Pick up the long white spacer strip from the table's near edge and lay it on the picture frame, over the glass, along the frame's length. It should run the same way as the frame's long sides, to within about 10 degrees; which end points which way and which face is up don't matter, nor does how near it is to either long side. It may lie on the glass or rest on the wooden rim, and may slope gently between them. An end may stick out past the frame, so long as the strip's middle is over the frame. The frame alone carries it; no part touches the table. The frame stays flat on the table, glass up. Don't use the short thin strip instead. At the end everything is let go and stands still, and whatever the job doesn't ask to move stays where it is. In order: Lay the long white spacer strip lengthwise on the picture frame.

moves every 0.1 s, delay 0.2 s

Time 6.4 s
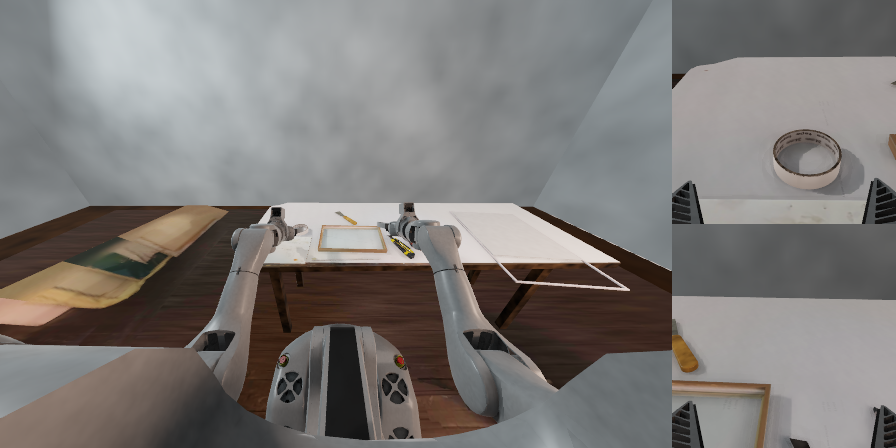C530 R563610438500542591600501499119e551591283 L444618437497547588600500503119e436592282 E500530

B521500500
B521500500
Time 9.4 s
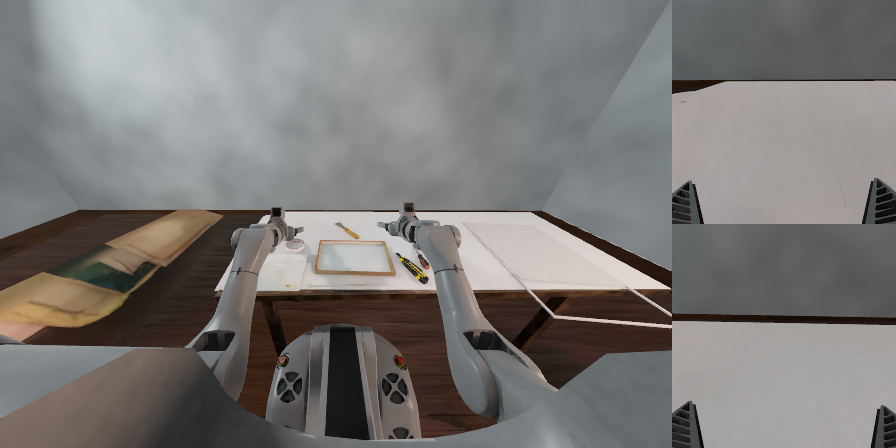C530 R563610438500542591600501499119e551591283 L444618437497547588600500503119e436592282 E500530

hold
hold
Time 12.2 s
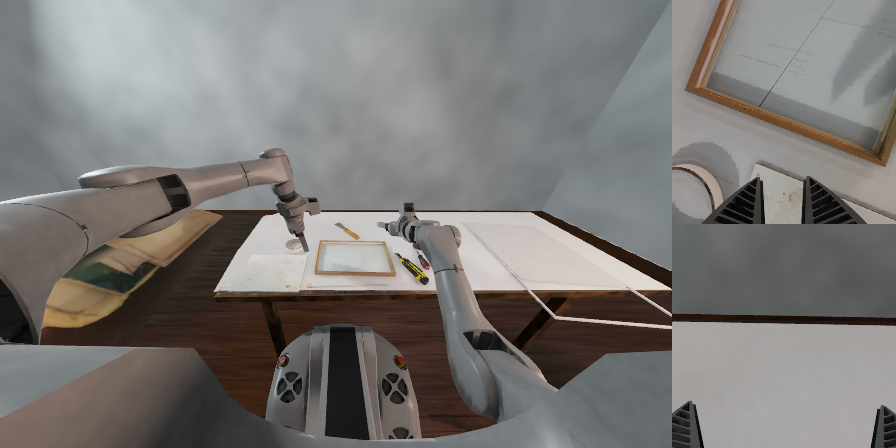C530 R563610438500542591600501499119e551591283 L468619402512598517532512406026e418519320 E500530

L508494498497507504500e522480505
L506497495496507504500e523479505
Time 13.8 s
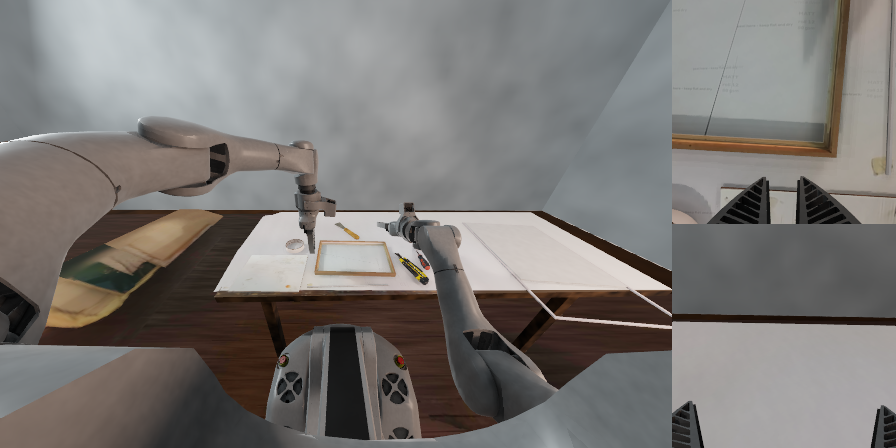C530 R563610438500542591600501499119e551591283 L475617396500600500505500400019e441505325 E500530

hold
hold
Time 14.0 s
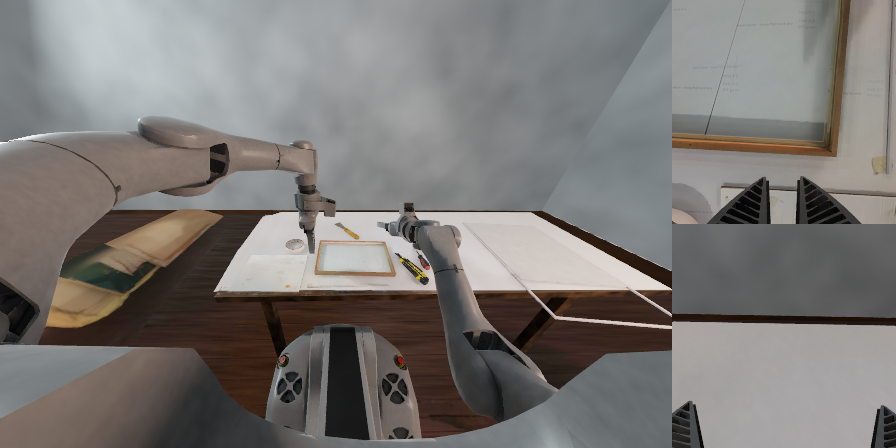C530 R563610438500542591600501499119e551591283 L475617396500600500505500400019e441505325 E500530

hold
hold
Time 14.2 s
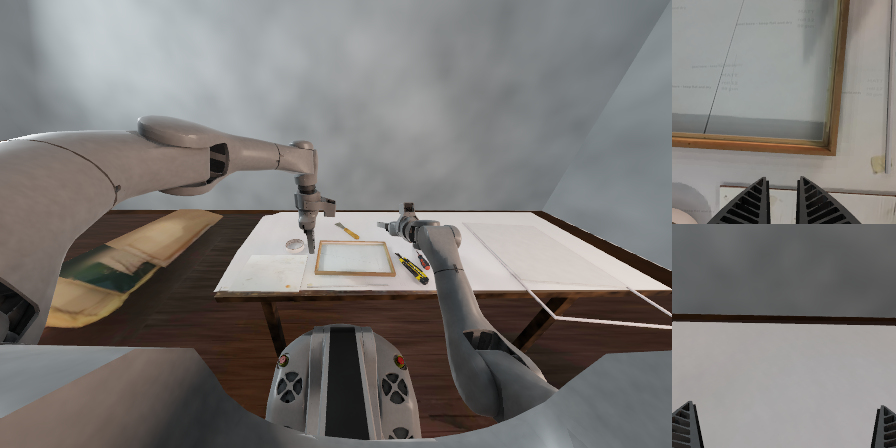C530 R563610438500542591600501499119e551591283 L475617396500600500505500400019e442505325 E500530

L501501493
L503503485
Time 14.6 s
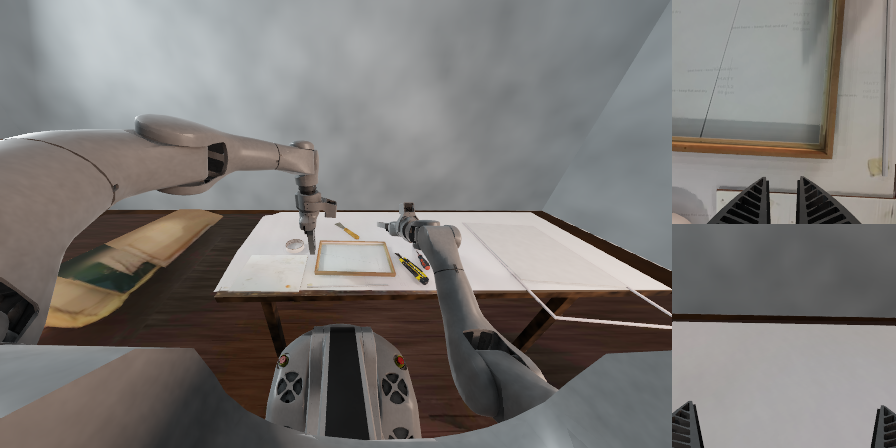C530 R563610438500542591600501499119e551591283 L476617395500600500504500400019e441504325 E500530

L505507465e483488494
L503507469
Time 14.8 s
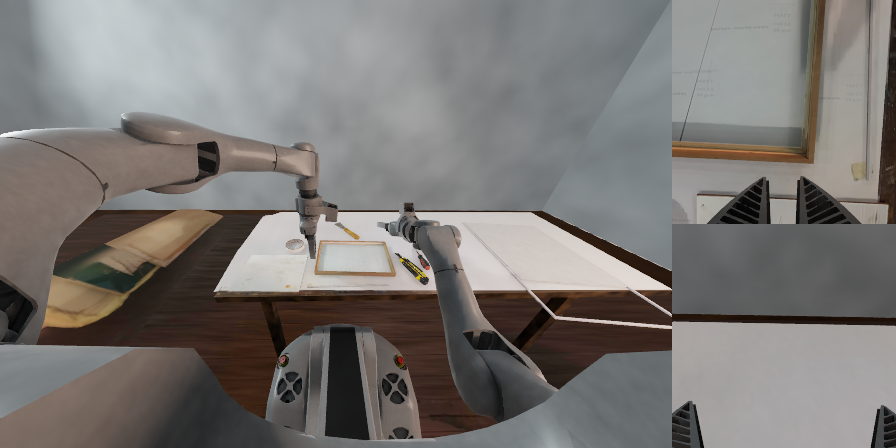C530 R563610438500542591600501499119e551591283 L477619388500600500504500400019e436503324 E500530

L501506479
L502511479
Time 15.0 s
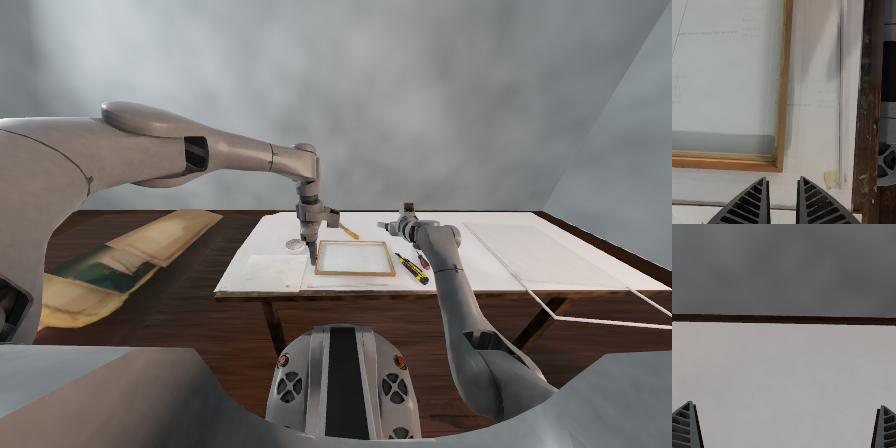C530 R563610438500542591600501499119e551591283 L478621383500600500504500400019e434501323 E500530

L504516476
L503517476
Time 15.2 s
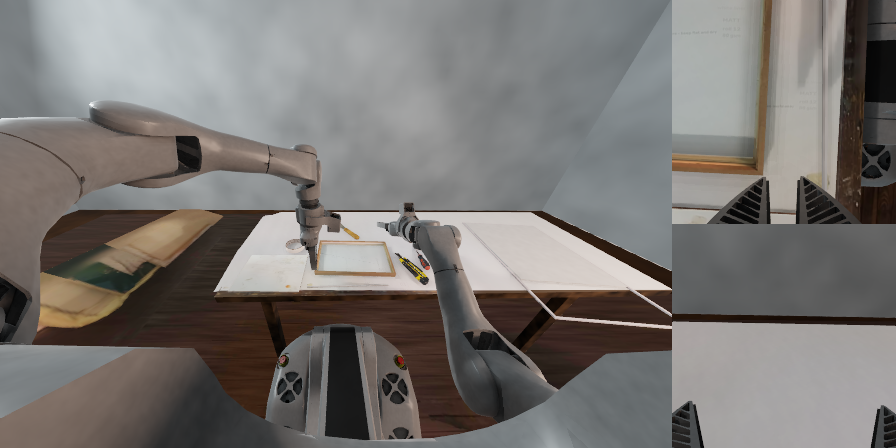C530 R563610438500542591600501499119e551591283 L479622378500600501504501400019e431501322 E500530

L501517483
L500517487
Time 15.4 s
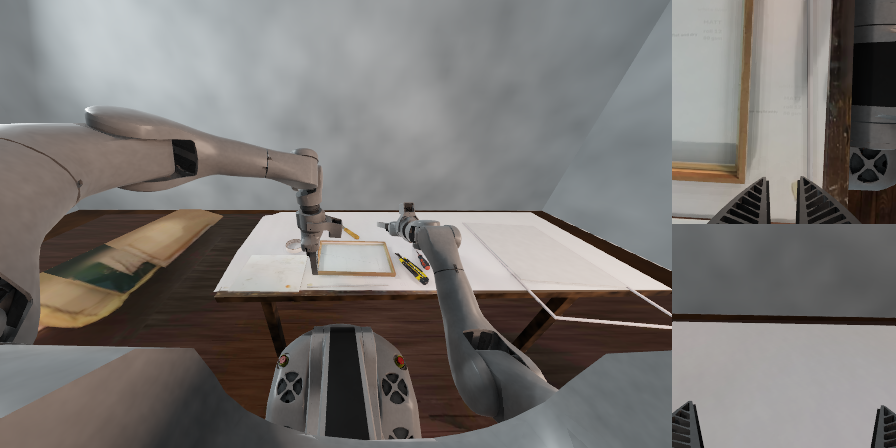C530 R563610438500542591600501499119e551591283 L480625374500600501504501400019e429502322 E500530

L500516489e500504501
L500512491e502501501
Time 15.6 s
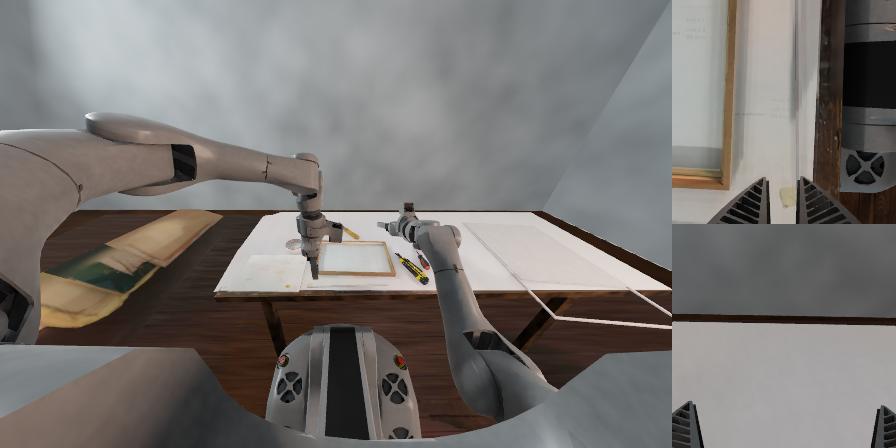C530 R563610438500542591600501499119e551591283 L480627371500600501504501400019e428504322 E500530

L501508497
L501506499
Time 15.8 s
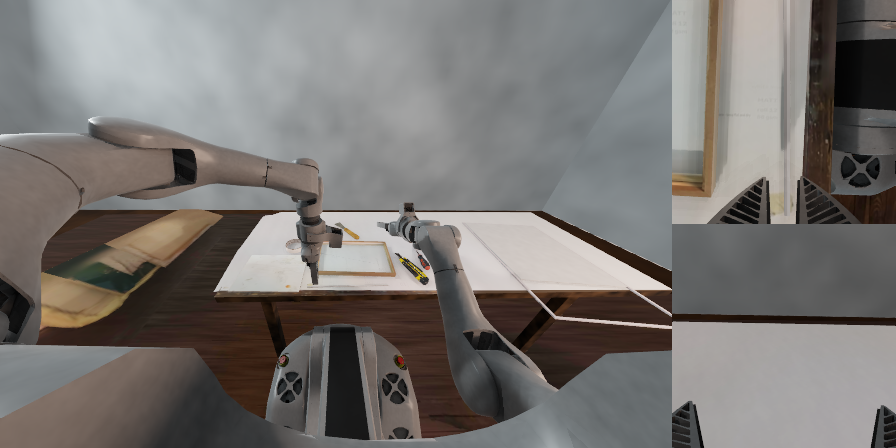C530 R563610438500542591600501499119e551591283 L480630369500600500505500400019e428505323 E500530

L500508497
L500510496
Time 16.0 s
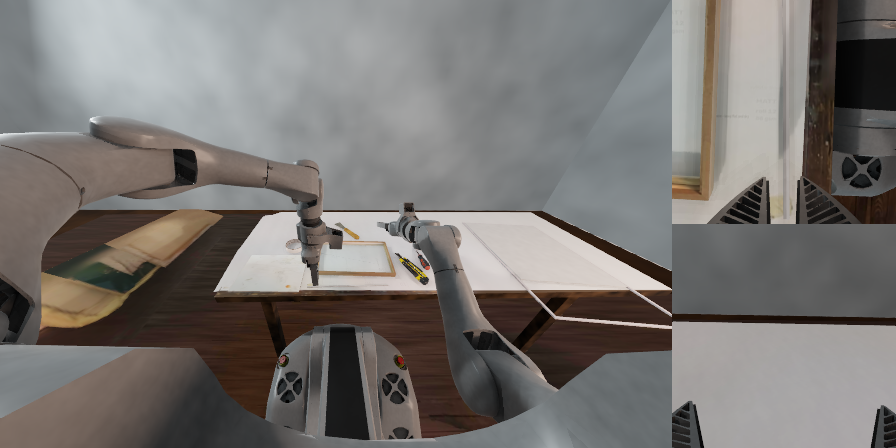C530 R563610438500542591600501499119e551591283 L480631369500600501505501400019e428505323 E500530

L500508496
L500508497
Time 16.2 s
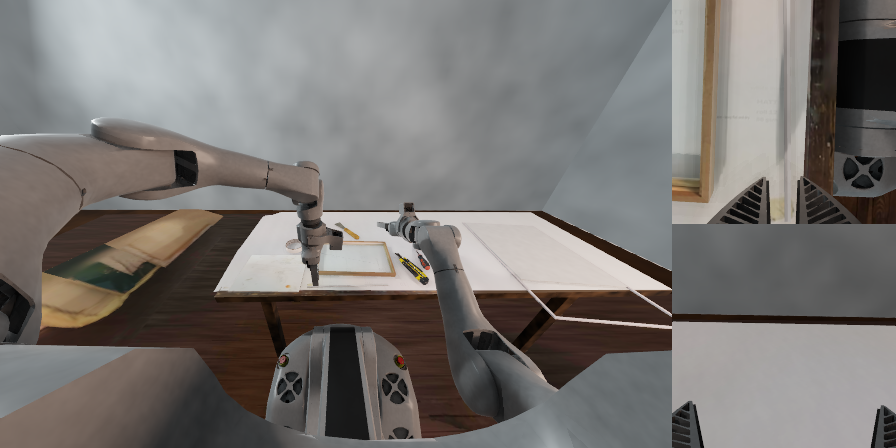C530 R563610438500542591600501499119e551591283 L480632369500600501505501400019e428506323 E500530

L500509497e504499501
L500507497e504498501
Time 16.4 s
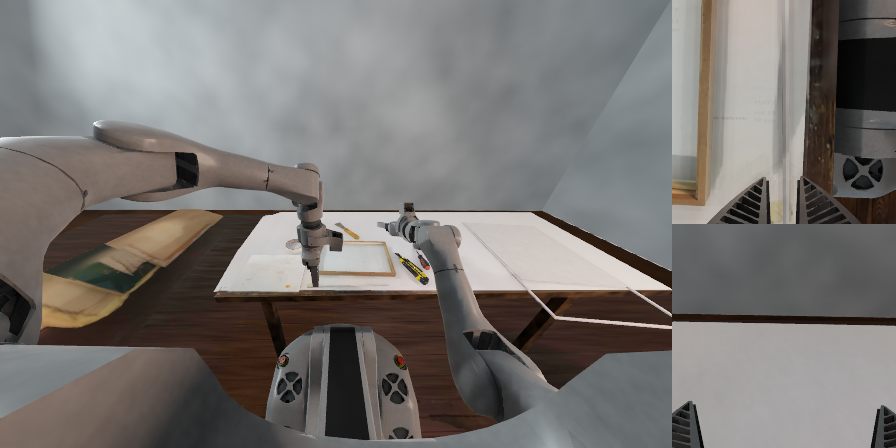C530 R563610438500542591600501499119e551591283 L480633369500600501505501400019e429506323 E500530

hold
L500499502
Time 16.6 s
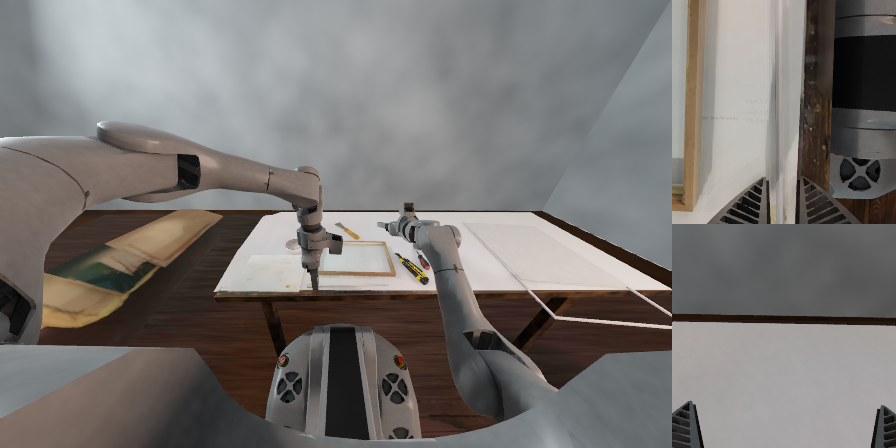C530 R563610438500542591600501499119e551591283 L480636368500600500505500400019e429507323 E500530

hold
hold
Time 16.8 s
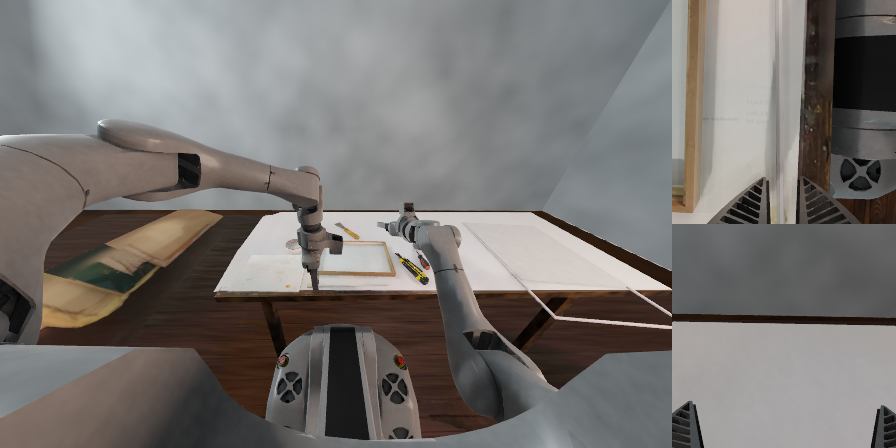C530 R563610438500542591600501499119e551591283 L480636368500600500505500400019e430506323 E500530

hold
L500501501
L500502500
L500503500
L500503499
L500504498
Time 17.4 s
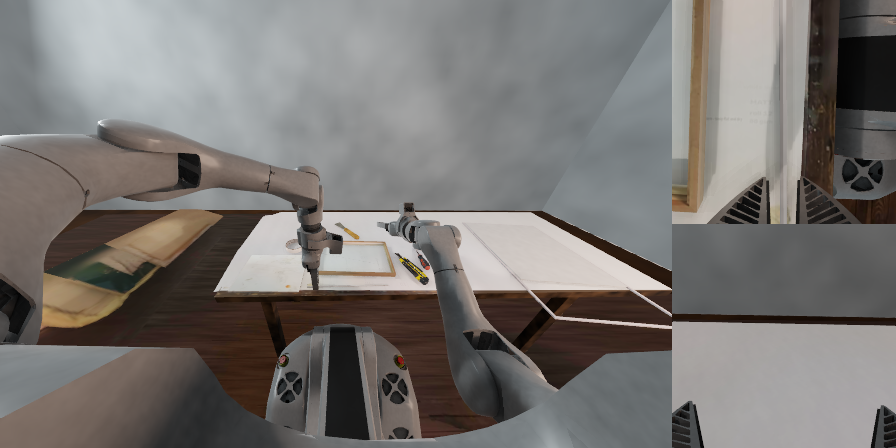C530 R563610438500542591600501499119e551591283 L480636369500600500505500400019e430506323 E500530

L500504498e504497501
L500504498e505496501
L500500500 B500500500
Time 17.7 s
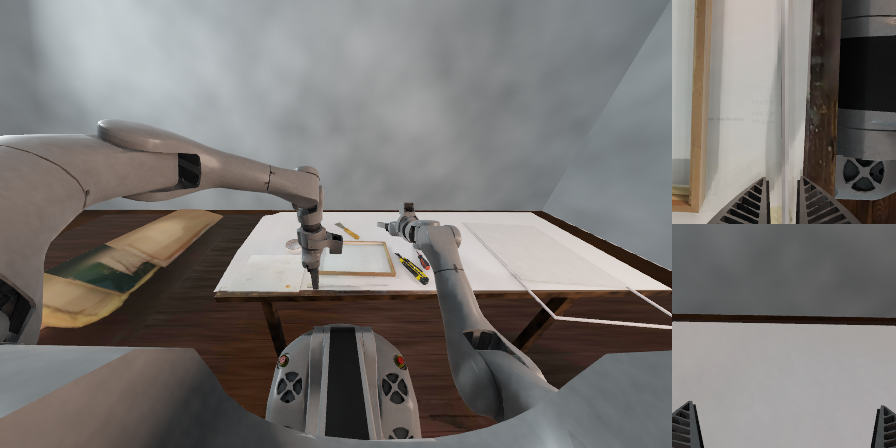C530 R563610438500542591600501499119e551591283 L480636369500600501505501400019e430506323 E500530

L500500500
L500496499
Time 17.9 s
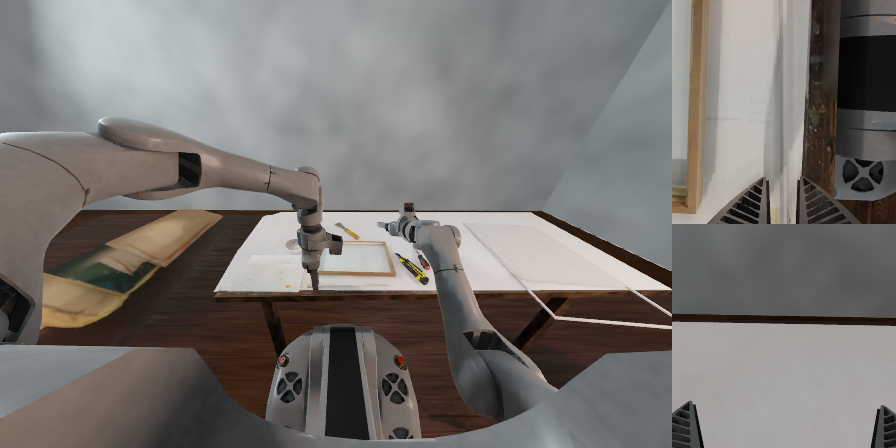C530 R563610439500542591600501499119e551591283 L480636369500600500505500400019e430505323 E500530

L500497498
L499498498
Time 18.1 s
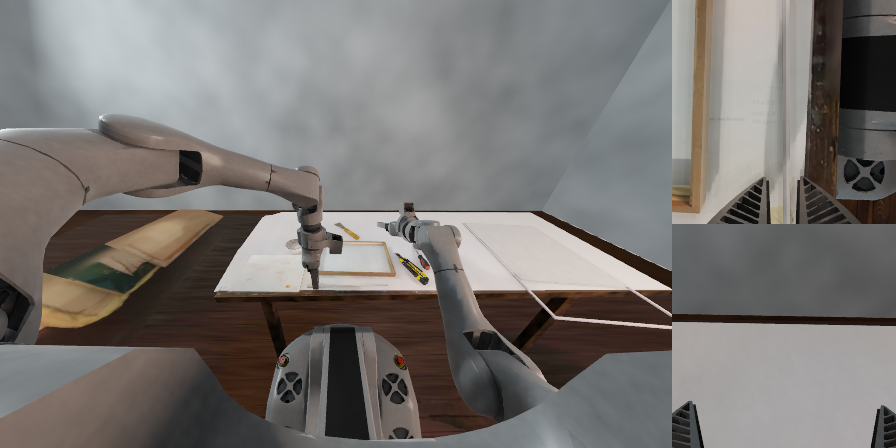C530 R563610439500542591600501499119e551591283 L480636369500600501505501400019e431505323 E500530

L499500497
L499500497
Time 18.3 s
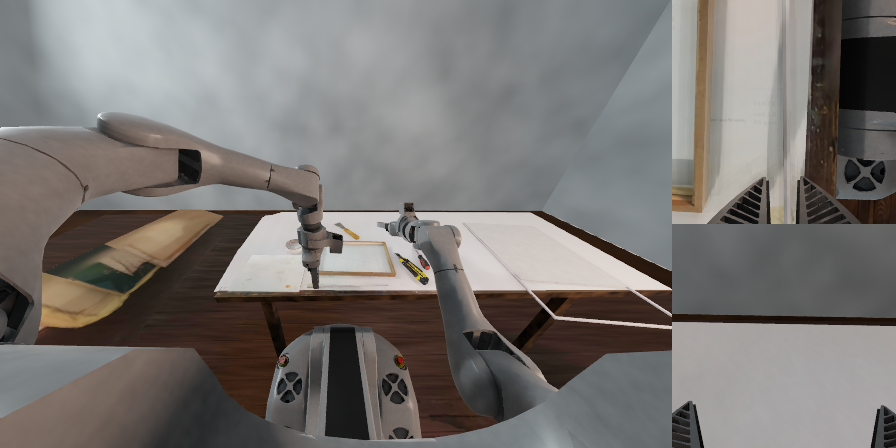C530 R563610439500542591600501499119e551591283 L480635369500600501504501400019e431504323 E500530

L499500497
L499501497
L499501498
L499502499
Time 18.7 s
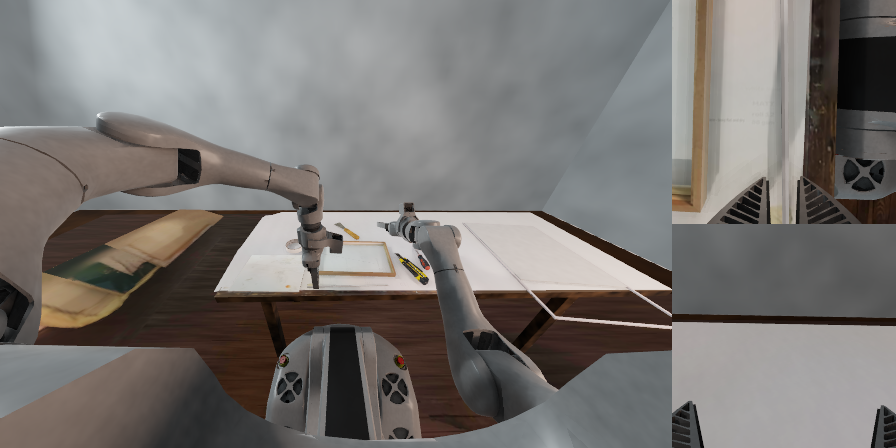C530 R563610439500542591600501499119e551591283 L481635369500600501504501400019e431504323 E500530

L500503499
L500504499
L500504499
L500505499
L500505499
L500505499
L500505499e504498501
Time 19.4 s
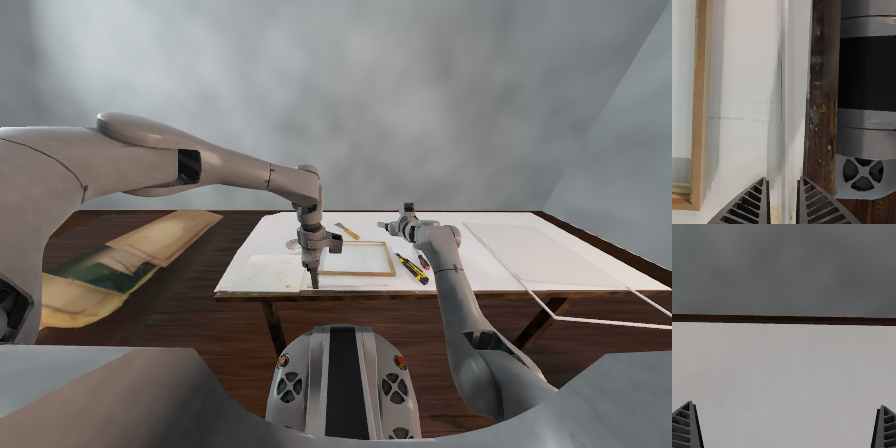C530 R563610439500542591600501499119e551591283 L480635369500600500505500400019e431504323 E500530

L501505499e504497501
L500500500
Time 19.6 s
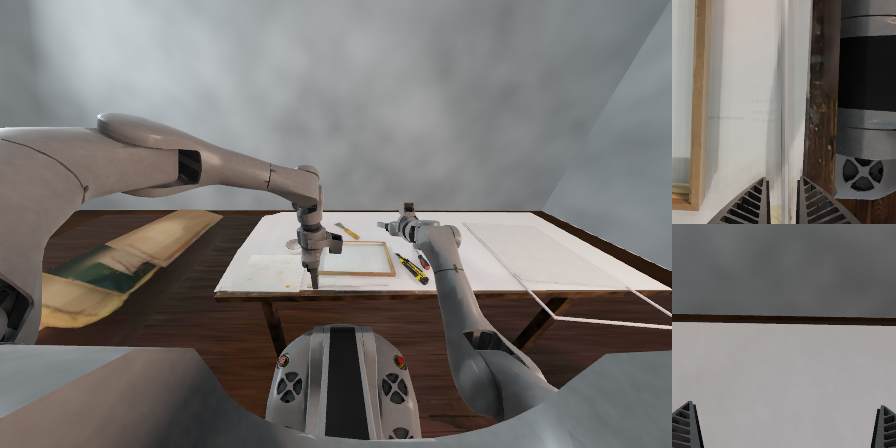C530 R563610439500542591600501499119e551591283 L480636369500600500505500400019e431504323 E500530

L500500500
L500502499
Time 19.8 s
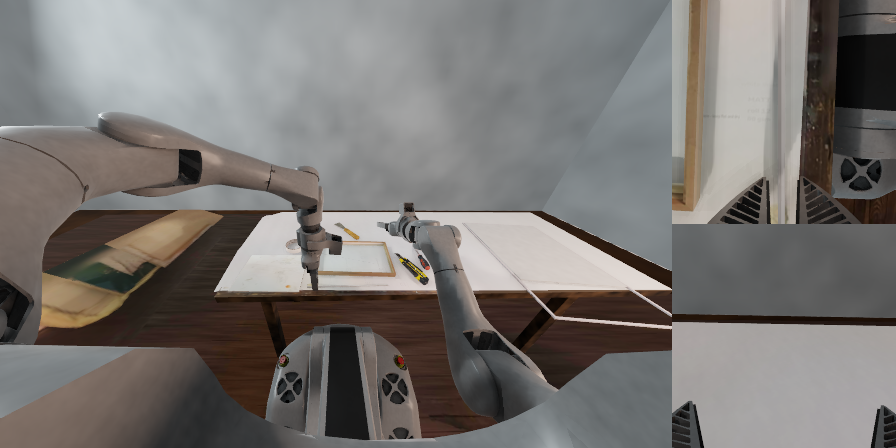C530 R563610439500542591600501499119e551591283 L480636368500600500505500400019e431504323 E500530

hold
hold
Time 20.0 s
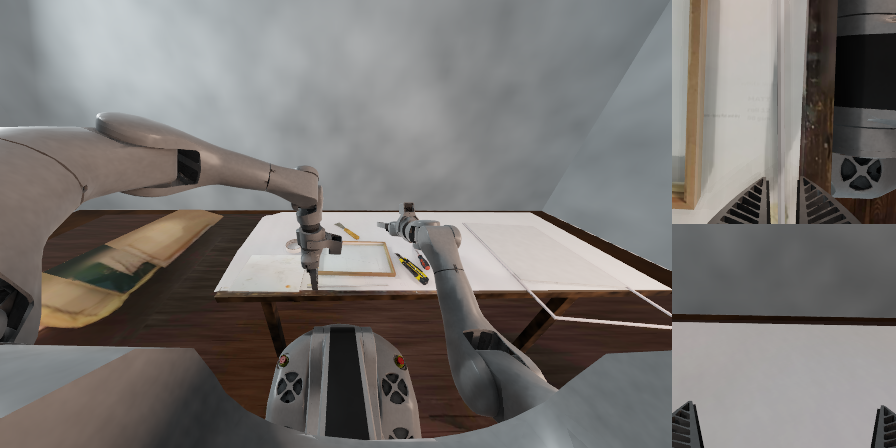C530 R563610439500542591600501499119e551591283 L480636368500600500505500400019e430504323 E500530

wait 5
L500501500
hold
L500502500
hold
hold
